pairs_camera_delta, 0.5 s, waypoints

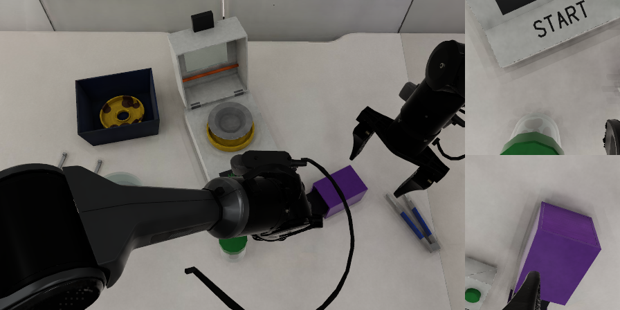R 231 23 686, -22 58 79, 71 64 -27, 80. L 53 108 675, 1 26 96, 100 2 -2, 0. Camera 713, 0 -49 -87

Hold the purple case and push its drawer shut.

R: position x=-25 y=-3 z=+10 rotation rx=-6.7 ry=+6.1 rz=+15.5 grip=+1 | L: position x=-1 y=+3 z=+3 rotation rx=+0.0 ry=+0.1 rz=+0.3
